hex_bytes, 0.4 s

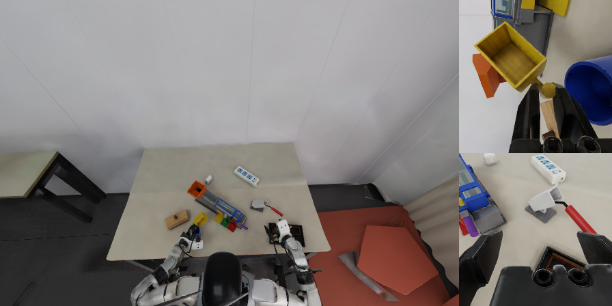R 195 961 330, -36 47 81, 92 1 40, 80. L -215 1005 335, 27 41 87, -13 91 -39, 13. Camera 1093, -2 76 65, 100 3 0

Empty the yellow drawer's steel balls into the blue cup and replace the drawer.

8008008008008008000448E581F89C5908F255CFFF
